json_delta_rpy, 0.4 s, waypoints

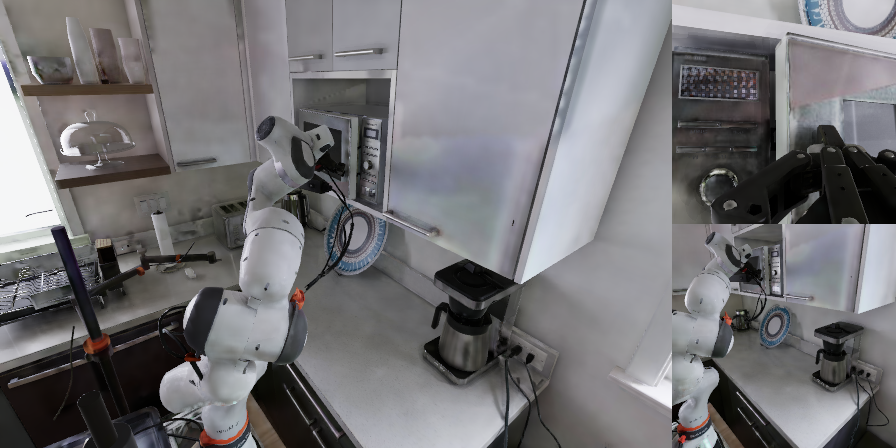R 520 155 619, 85 19 -50, -21 98 1, 0. Camera -135 -655 897, 56 72 -40, 79 -62 0

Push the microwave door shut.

{"arm": {"position": {"x": 35.6, "y": 0.1, "z": 20.0}, "rotation": {"roll": 0.1, "pitch": -1.7, "yaw": -0.3}}}
